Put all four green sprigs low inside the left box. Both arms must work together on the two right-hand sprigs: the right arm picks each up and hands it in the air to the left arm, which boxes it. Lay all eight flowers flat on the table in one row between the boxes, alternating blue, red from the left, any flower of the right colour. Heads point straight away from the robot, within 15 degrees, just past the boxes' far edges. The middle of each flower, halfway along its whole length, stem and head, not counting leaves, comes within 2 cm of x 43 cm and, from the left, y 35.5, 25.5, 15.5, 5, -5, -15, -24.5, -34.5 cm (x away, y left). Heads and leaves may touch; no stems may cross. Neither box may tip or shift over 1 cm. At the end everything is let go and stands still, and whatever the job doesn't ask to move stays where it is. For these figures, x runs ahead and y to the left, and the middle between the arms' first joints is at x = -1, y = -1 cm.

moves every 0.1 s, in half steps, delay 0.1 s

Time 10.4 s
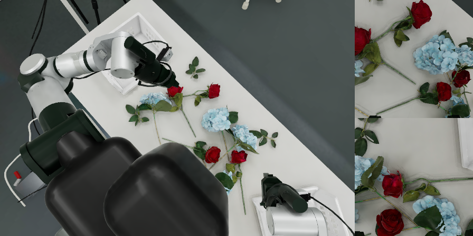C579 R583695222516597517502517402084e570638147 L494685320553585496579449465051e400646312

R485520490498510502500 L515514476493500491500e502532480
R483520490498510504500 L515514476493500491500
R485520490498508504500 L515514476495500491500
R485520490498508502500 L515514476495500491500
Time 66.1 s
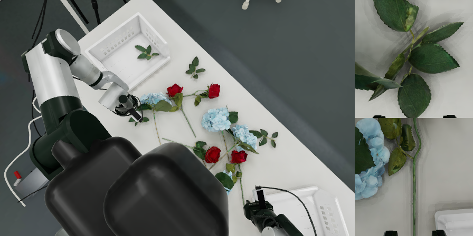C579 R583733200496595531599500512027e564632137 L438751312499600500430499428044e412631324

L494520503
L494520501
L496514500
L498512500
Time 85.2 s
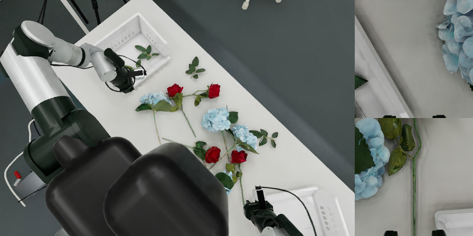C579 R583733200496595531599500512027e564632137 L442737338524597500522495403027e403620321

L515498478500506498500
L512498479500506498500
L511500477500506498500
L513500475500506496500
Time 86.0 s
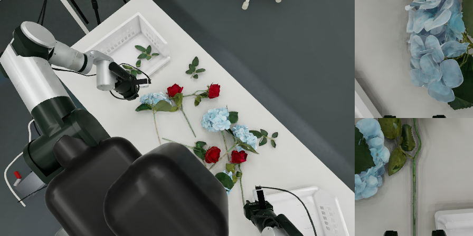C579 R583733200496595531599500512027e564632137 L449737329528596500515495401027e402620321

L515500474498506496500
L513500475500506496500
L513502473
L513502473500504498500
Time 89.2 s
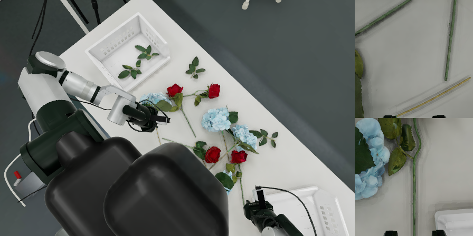C579 R583733200496595531599500512027e564632137 L475736290543590490483497401027e399643312

L513500473500506498500
L515500476500506498500
L515500476500506498500
L517500476500506496500
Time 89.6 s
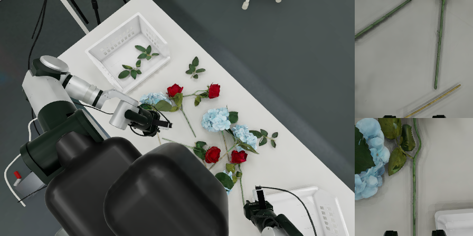C579 R583733200496595531599500512027e564632137 L478736285543589488480497402027e399647310

L515498476500506496500
L513498477
L512500479500504498500
L512500479500504496500
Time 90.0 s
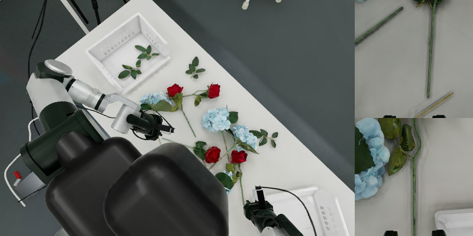C579 R583733200496595531599500512027e564632137 L481736281545589487477498403027e401650309

L510500483500504498500
L508500485
L508500487500504498500
L508500487
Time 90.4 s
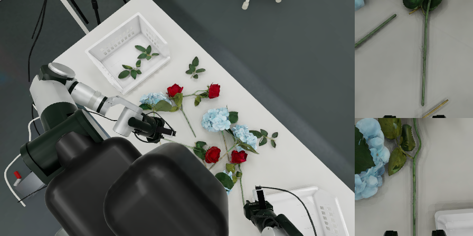C579 R583733200496595531599500512027e564632137 L483736278546588486474498403027e402653308

L507500489
L505500489500502500500
L505498491
L505498491500504498500
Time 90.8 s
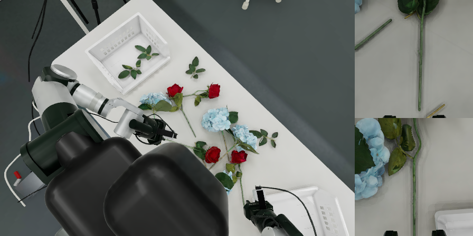C579 R583733200496595531599500512027e564632137 L485736275546588486473498404027e402655307

L505500493e497508490
L505500493e495510487
L503502494
L501502494
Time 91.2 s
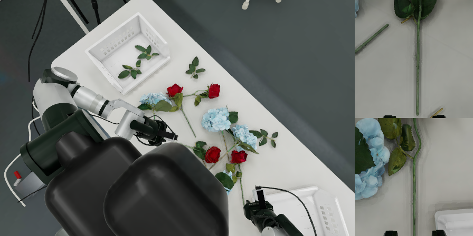C579 R583733200496595531599500512027e564632137 L486735274547587485471499404027e402656306

L501500494
L501500494500502500500
L503500494
L503500494
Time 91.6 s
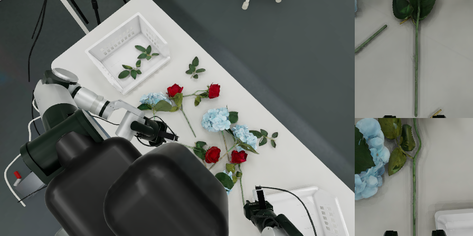C579 R583733200496595531599500512027e564632137 L486735273547587485471499404027e402657305

L503500492
L503502492500502498500
L503500492
L503500494
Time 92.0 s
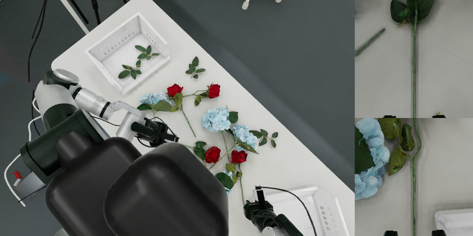C579 R583733200496595531599500512027e564632137 L487735272547587485470499405027e403658305

L501502494
L498502496
hold
hold
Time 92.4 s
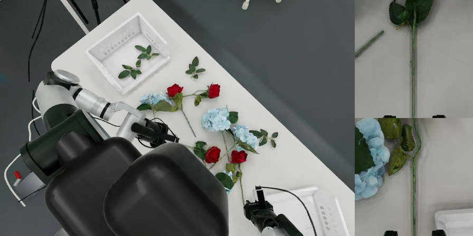C579 R583733200496595531599500512027e564632137 L488735272548586484470499405027e403659304

hold
L504512498
L510522497
L517524496
L517522496
L512514497
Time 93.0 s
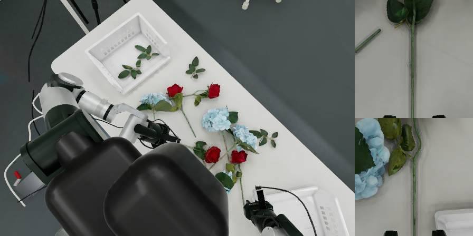C579 R583733200496595531599500512027e564632137 L489740271547587484470499405027e405661303

L512516497
L514520498
L517524496
L519524496
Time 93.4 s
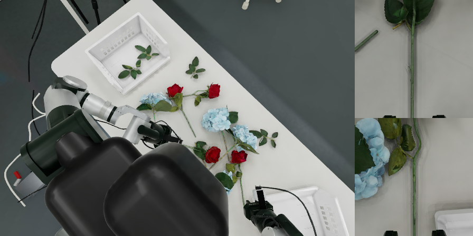C579 R583733200496595531599500512027e564632137 L491744270547587484470499405027e407664301

L519524496
L516524498
L517524496
L512518497
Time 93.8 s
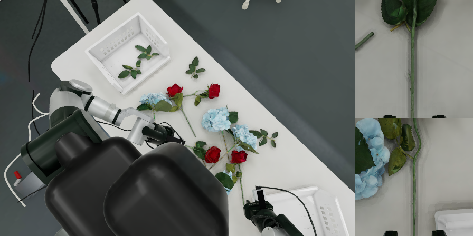C579 R583733200496595531599500512027e564632137 L495750269547587485470499405027e411668299

L514516498500502500500
L516522498
L519524496
L515524496
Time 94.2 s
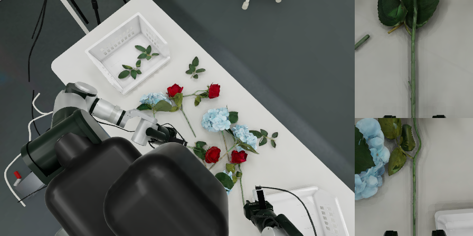C579 R583733200496595531599500512027e564632137 L497753269547587484469499405027e414670298

L515518496e510514485
L515518496e510514483
L515522496
L514524498
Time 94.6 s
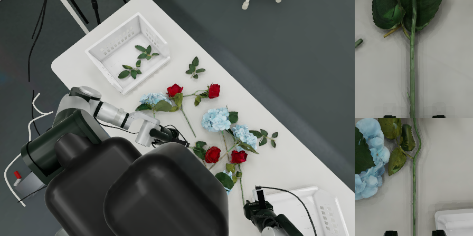C579 R583733200496595531599500512027e564632137 L500759268547587484469499405027e417673295

L517522496
L517522496
L515520496
L510510499
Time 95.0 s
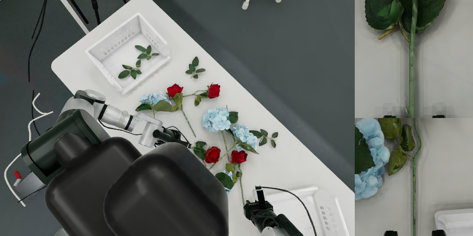C579 R583733200496595531599500512027e564632137 L502763267547587484469499405027e420675293

L504502498
L502498500500500498474
L502498500500500498474
L502500500500500500487
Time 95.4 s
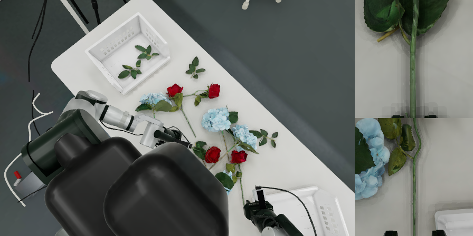C579 R583733200496595531599500512027e564632137 L503763267547587484469499405009e421676293

hold
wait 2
L500482500
L500462500
L500446502
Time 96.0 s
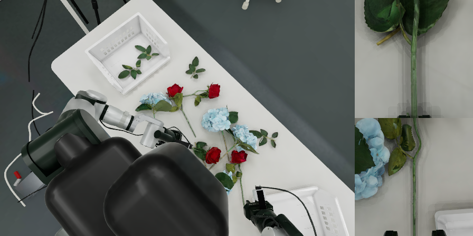C579 R583733200496595531599500512027e564632137 L503761267547587484469499405004e421675294

L498442504
L498448502
L498458502
L496480502
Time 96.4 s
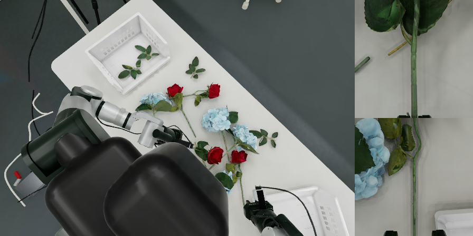C579 R583733200496595531599500512027e564632137 L503749267547587484469500405004e418673296

L498494504e493500495
L496502504
hold
hold
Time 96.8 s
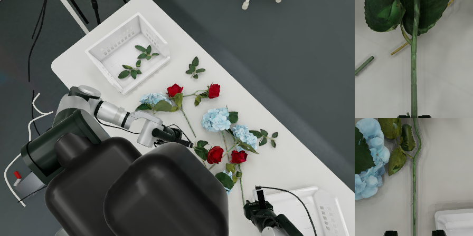C579 R583733200496595531599500512027e564632137 L503748267547587484469500405004e417672296

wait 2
L499478512500494504497
L499456524501490508497
L501428544505484511497
L499410556507478513497
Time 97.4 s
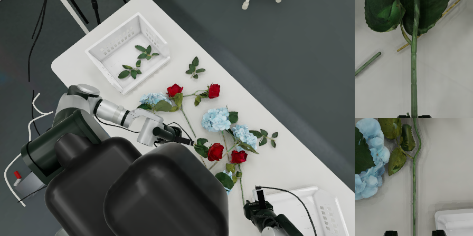C579 R583733200496595531599500512027e564632137 L502741271542590488476498403004e417671299

L500408570507476513497
L499414580506474515497
L500448566507482511497e512490520
L505476543504492504497e505498505
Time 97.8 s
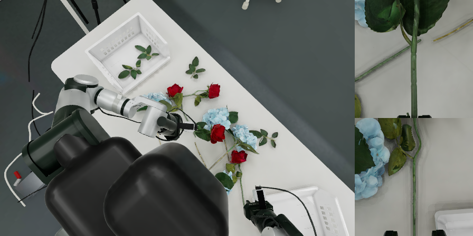C579 R583733200496595531599500512027e564632137 L501726284535594497492500400004e419667305

L499494528502494504497
L498494530502492504497
L498494532502492504497
L498492536504492504497
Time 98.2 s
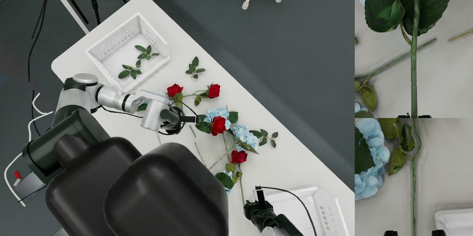C579 R583733200496595531599500512027e564632137 L501724289532595499497501400004e420667306

L498492534504494504497
L500492530504494504497
L498496532504494504497
L498498532502494504497
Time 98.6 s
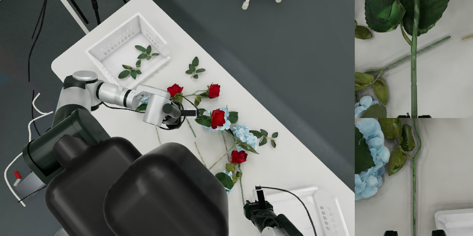C579 R583733200496595531599500512027e564632137 L501723295529596502501502400004e421665308

L498500534502492504497
L500498536504494504497
L498498534504494504497
L498498534504494504497
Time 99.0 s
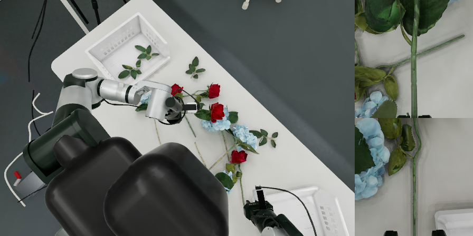C579 R583733200496595531599500512027e564632137 L500723301526597504506503400004e422664309

L498498534502494504497
L498498534502494502497
L498498534504494504497
L498498532504494504497
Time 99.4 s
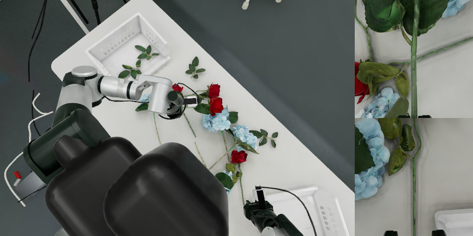C579 R583733200496595531599500512027e564632137 L500723307523597506510504401004e422663311

L500498534502494504497
L498498534502494504497
L498498536504492504497
L498498534504494504497
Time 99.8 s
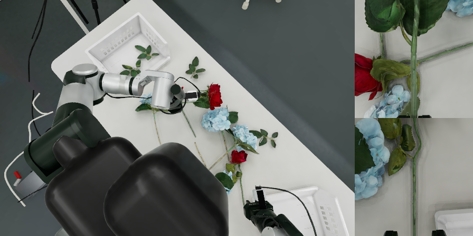C579 R583733200496595531599500512027e564632137 L499723313519598508515505401004e424662312

L498498534502494504497
L498496532502494504497
L498496534504494504497
L498498534504494504497
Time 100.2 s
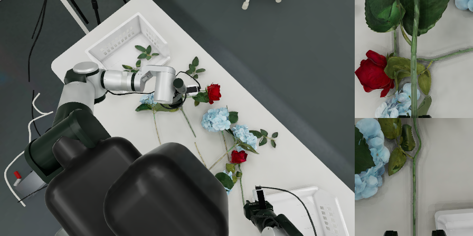C579 R583733200496595531599500512027e564632137 L499723319516598509519506402004e426661313

L498498534502494504497
L498498534502494504497
L498496534504494504497e508500501
L498496534504494504497
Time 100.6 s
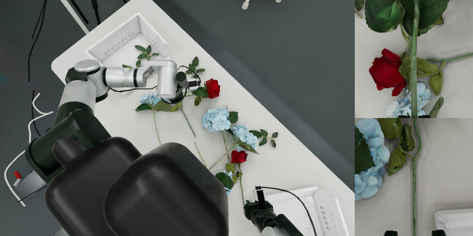C579 R583733200496595531599500512027e564632137 L498723325512599511523508403004e427660314

L500498532502494502497
L500498530502494502497
L499500528502494504497
L500500530502494504497
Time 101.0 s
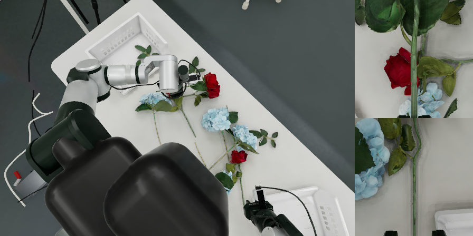C579 R583733200496595531599500512027e564632137 L498723331509599513527510404004e429660315

L500500530502492504497
L500500530502492504497
L500502530502494504497
L500502530502494504497
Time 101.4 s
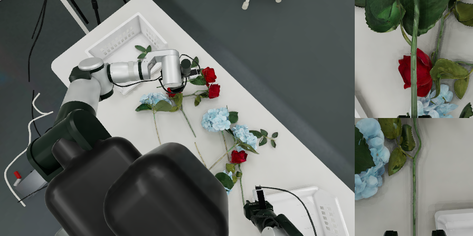C579 R583733200496595531599500512027e564632137 L497724337505599514531512406004e432659316

L500502530502494502497
L501500528502494502497
L501506526502494504497
L501510524502494504497
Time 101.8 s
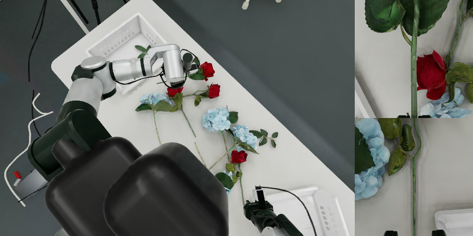C579 R583733200496595531599500512027e564632137 L497725343502599515535513407004e435658317

L501514526504494504497
L501514526504494504497
L501512526502494504497
L501512526502494504497
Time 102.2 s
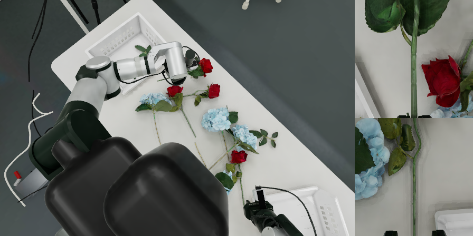C579 R583733200496595531599500512027e564632137 L496728349497599516540516410004e439658317

L501514526502494504497
L501512522502496504497
L501514522502496502497
L501518522504496502497
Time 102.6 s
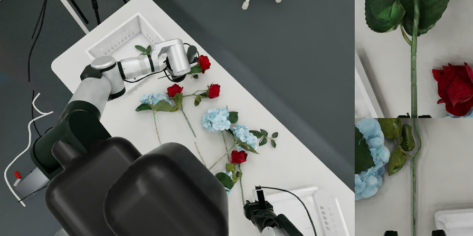C579 R583733200496595531599500512027e564632137 L496730353494598516543517411004e443658317

L500520520504494504497
L502520520502494504497
L502520520502496504497
L500518520502496504497
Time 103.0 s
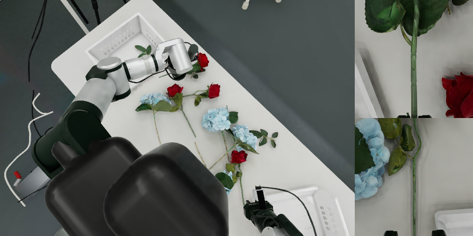C579 R583733200496595531599500512027e564632137 L496736357490598517546520414004e448658316

L502520514
L503524510502498500497
L501526506
L499518506500498502497
